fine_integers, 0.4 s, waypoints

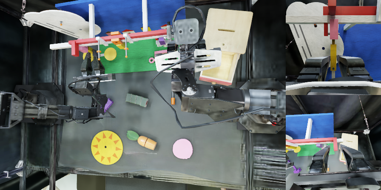R 175 -195 320, 76 3 -65, 4 -100 0, 35. L 185 135 214, 98 4 18, 4 -100 0, 13. Camera 1 -209 875, 5 23 -97, 1 -97 -23
17497,-19530,31961,-28355,-583,-13048,3465,18486,13487,21390,-19947,-446,-23828,1252

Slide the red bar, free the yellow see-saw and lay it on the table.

17466,-19549,31976,-28377,-608,-13059,0,18487,13495,21479,-19941,-457,-23865,0
